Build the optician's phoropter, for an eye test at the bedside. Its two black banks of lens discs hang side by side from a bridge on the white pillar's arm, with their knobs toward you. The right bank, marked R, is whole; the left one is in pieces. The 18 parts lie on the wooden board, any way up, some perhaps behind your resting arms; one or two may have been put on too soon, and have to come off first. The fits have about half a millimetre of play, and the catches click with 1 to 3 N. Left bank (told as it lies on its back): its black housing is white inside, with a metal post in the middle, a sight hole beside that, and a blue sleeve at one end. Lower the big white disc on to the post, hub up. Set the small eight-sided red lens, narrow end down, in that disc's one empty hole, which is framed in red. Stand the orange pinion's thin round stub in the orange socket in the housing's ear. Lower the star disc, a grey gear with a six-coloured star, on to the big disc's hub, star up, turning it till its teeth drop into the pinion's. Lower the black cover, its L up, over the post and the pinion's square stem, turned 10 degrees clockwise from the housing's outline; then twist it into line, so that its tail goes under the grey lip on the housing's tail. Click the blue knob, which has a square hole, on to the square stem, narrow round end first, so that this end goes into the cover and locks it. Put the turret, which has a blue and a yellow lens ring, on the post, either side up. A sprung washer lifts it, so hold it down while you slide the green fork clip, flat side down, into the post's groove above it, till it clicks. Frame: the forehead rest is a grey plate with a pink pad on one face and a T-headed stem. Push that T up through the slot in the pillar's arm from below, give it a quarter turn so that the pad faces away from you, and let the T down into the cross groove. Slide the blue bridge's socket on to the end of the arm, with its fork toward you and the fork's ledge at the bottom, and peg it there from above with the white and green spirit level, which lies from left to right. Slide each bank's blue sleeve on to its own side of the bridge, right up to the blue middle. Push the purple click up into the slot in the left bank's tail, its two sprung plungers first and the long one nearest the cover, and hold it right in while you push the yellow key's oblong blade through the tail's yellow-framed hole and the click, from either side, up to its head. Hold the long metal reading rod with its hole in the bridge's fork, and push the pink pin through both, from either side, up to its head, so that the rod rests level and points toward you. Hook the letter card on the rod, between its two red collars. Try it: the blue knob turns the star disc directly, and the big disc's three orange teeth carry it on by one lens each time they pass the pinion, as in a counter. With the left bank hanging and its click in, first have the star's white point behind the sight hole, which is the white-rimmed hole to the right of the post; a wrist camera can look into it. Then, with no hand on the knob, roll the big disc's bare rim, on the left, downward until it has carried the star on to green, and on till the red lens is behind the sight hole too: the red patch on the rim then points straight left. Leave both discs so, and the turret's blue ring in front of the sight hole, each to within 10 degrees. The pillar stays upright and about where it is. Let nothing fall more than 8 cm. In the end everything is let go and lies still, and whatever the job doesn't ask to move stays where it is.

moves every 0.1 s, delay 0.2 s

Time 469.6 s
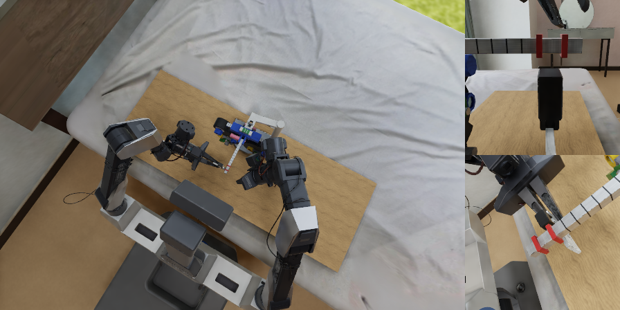C577 R506728282440580500569551552024 L488751297587528459457502410005

hold
L505502497500501499496
L509504495
L516506491501501499496
L521505488
L523500486
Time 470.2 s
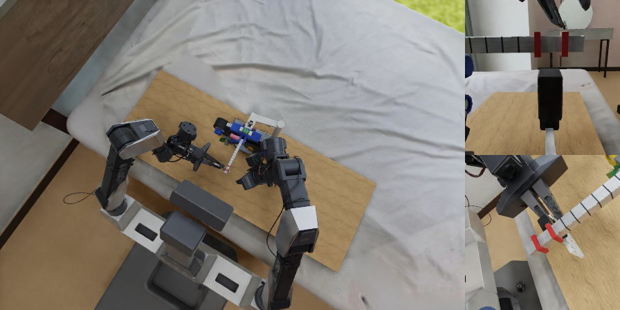C577 R506729282440580500569551552024 L491751296587527459457503410005

L522497485
L517488488
L513482490500502499496
L507477495
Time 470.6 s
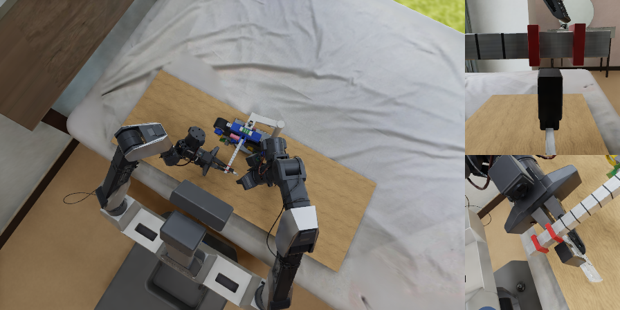C577 R506729282440580500569551552024 L499751292587527459457503410005

L503474498
L499477501
L496480503
L496485504
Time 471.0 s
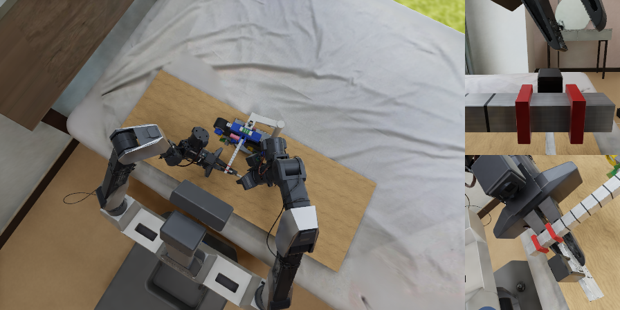C577 R506729282440580500569551552024 L501745290586527458455502411005

L497489504
L498493503
L499496502
L499497502
